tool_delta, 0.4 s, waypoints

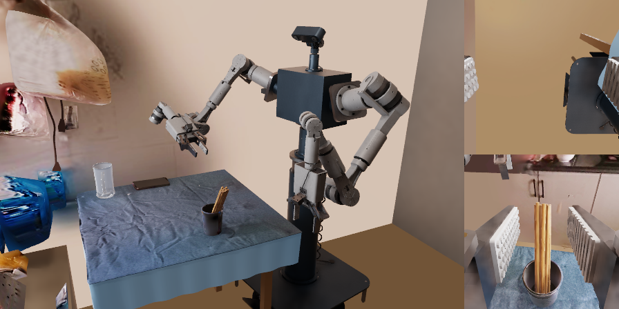R -120 488 1369, 52 35 -78, -84 3 -55, 36. L 230 628 1071, -1 100 1, -56 -1 83, 81. Camera 794, 0 34 94, 100 0 0

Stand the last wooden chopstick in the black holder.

done
